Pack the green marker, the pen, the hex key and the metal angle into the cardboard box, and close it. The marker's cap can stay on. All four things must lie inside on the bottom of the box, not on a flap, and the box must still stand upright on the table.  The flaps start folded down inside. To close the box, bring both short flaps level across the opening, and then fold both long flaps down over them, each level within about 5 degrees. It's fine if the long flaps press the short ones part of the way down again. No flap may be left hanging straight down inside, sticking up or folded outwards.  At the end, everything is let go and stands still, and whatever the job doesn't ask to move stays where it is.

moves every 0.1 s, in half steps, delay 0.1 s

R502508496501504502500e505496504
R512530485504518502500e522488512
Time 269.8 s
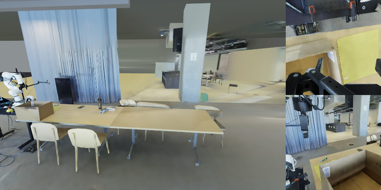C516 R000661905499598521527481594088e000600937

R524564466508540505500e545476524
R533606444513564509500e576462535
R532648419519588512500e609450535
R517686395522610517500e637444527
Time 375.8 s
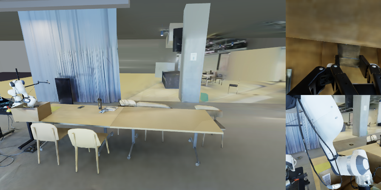C516 R000761827472581449406466496037e000619890

R503538512
R502540515
R504534514
R506526513
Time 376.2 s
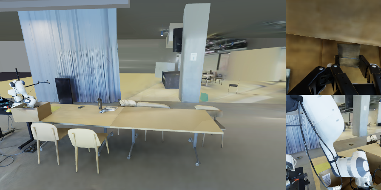C516 R000764827472581449407465496037e000621890

R507520512
R507516512
R506512510
R504510507
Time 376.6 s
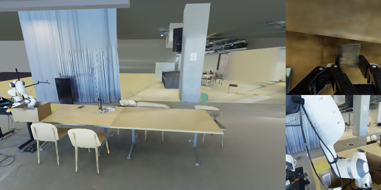C516 R000766828472582450406466497037e000622889

R502504503
hold
hold
R498498497
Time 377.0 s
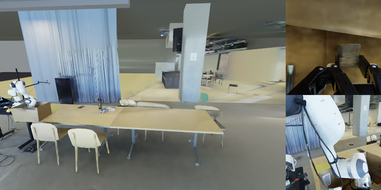C516 R000767829472582449406466497037e000623889

hold
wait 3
R499496487
R498494471
R497488462
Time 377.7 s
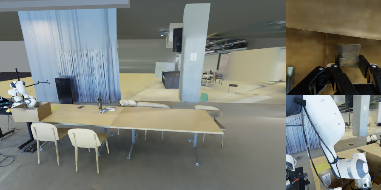C516 R000766828472581449406466498037e000623889

R497486462
R498482471
R497480480
R497478488
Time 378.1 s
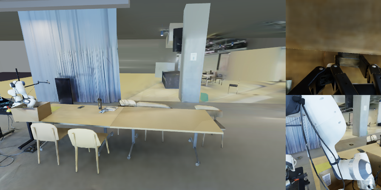C516 R000764822472581448406466498037e000623889

R496474493
R493470507506498501490
R492468517507500503490
R490466532508500502490
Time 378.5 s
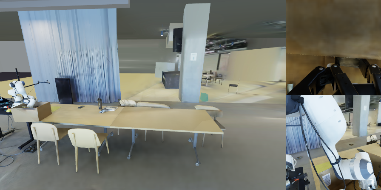C516 R000762821473581447406467498037e000622889

R487464543510502501490
R481460557511502503490
R477458564514502503490
R472454569514502503490
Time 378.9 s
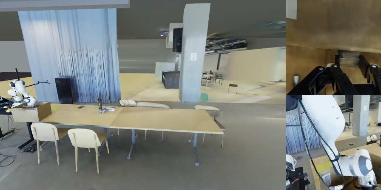C516 R000759826474583450405468497037e000619891

R471448570514504503490
R470444568514504503490
R469438567512504504490
R469434564512502504490
